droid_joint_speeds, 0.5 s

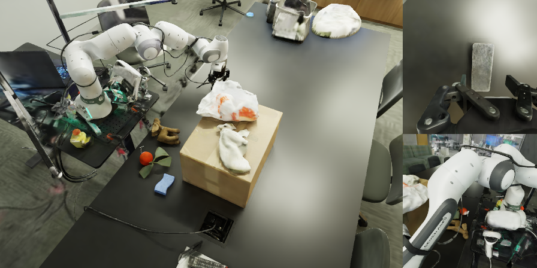R joints 52 70 3 -60 -5 129 91, 443 619 86, 0 0 -100, 57 82 0, 78. Camera 1049 -654 1341, -31 53 -79, 86 50 0

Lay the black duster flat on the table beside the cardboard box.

[0.00, 0.22, 0.00, 0.20, 0.00, 0.02, -0.01, 0.11]
